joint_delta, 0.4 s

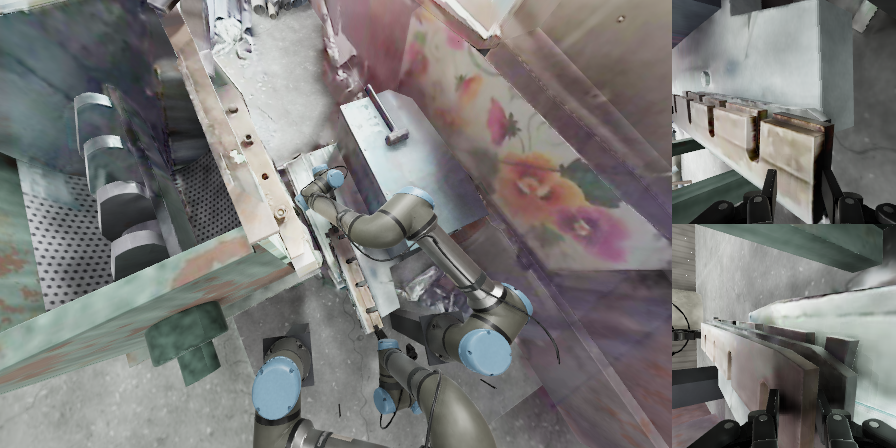R joints -53 -173 -44 -106 110 -81, 499 41 -241, -81 -15 -57, 54 21 -82, 31. L joints -186 -153 -121 -21 132 -32, 9 -87 -242, 70 21 -68, -66 -18 -73, 40. Camera 219 144 895, 26 -9 -96, -12 -99 6

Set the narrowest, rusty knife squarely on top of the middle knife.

R498487532481498498470 L500500500500500500501
